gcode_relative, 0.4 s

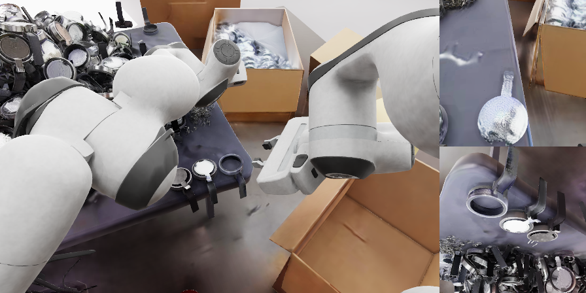R 421 -116 185, 37 73 -57, -89 46 0, 44. L 780 19 74, 53 18 -83, 27 -96 -4, 77. Camera 32 -32 696, 62 2 -78, 2 -100 -1

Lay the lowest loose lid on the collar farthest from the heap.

T1 G91 G1 X0.0 Y0.0 Z0.0 A0.0 B0.0 C0.0 S44.8
T2 G91 G1 X0.3 Y-0.1 Z-0.8 A0.0 B0.2 C0.1 S77.1
